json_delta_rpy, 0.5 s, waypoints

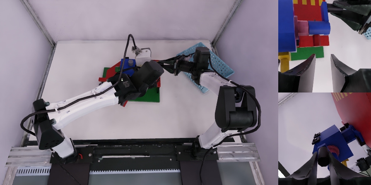R 405 -141 209, 48 84 -25, -49 2 -87, 18. L 295 -75 249, 80 -28 -53, -14 -95 29, 24. Camera -89 -10 837, 47 -2 -88, -2 -100 1

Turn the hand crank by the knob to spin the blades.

{"right": {"position": {"x": 0.3, "y": 0.7, "z": 0.0}, "rotation": {"roll": 0.3, "pitch": 0.2, "yaw": 0.1}, "grip": 0.00}, "left": {"position": {"x": 5.0, "y": 42.5, "z": 114.4}, "rotation": {"roll": -7.6, "pitch": -9.2, "yaw": -17.4}, "grip": 0.27}}
